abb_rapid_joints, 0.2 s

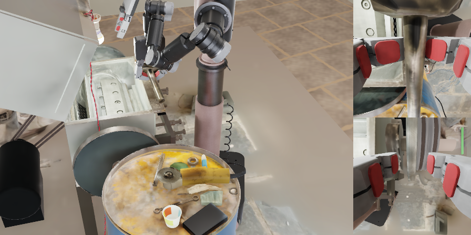R joints -37 66 -147 95 43 -86 -148, 570 -324 175, 38 14 -92, 35 -94 0, 62. L joints -131 -109 155 -108 -41 130 -27, 298 137 154, 2 -6 -100, -93 -36 1, 0. Torso joints 207. Base. Head 14 58. Camera -60 1996 1378, 10 -79 -61, -99 -12 0
T_ROB_R: MoveAbsJ [-36.9,65.5,-146.7,94.9,43.4,-86.4,-148.2], vmax, fine, tool0;
T_ROB_R: g_MoveTo 62.4;
T_ROB_L: MoveAbsJ [-130.9,-108.5,154.9,-107.8,-41.3,130.2,-27.0], vmax, fine, tool0;
T_ROB_L: g_MoveTo 0.0;
Set_torso [206.9];
Set_base [0.0,0.0,0.0];
Set_head [14.1,58.0];

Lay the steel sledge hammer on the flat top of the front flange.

T_ROB_R: g_MoveTo 62.3;
T_ROB_L: MoveAbsJ [-129.6,-107.4,156.1,-107.4,-39.7,128.3,-26.0], vmax, fine, tool0;
Set_head [14.0,58.1];
